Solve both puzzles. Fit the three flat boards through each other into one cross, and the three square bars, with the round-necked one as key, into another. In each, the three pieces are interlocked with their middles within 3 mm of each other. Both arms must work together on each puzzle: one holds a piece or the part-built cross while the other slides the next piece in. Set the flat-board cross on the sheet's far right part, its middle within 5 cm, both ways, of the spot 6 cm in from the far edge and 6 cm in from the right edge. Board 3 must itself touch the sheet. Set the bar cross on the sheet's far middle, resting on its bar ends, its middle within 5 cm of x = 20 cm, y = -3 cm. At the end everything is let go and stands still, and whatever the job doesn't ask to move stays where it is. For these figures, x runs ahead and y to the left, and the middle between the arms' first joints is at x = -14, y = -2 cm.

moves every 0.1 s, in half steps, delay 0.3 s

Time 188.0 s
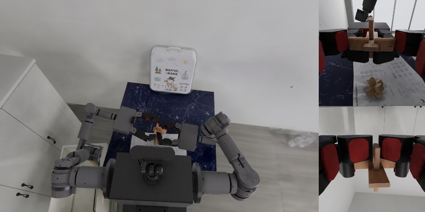C557 R499794386403507522478500402001e573728359 L501781385596513477476506403068e384777344

L497494503
hold
hold
hold
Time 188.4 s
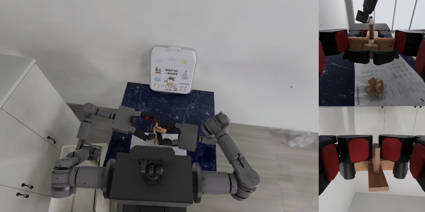C557 R499794386403507522478500402001e573728359 L500779385596513477476506403069e384777344

hold
L508502496498502499490
L515502491498504499490
L515502494498504499490
L515502497500504500490
L510500498
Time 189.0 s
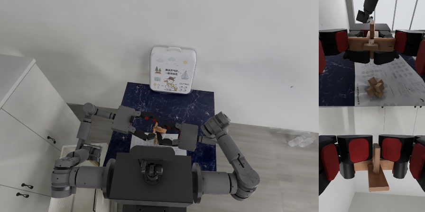C557 R499794386403507522478500402001e573728359 L500780385596513477476505403069e384777344

hold
hold
hold
L500496500
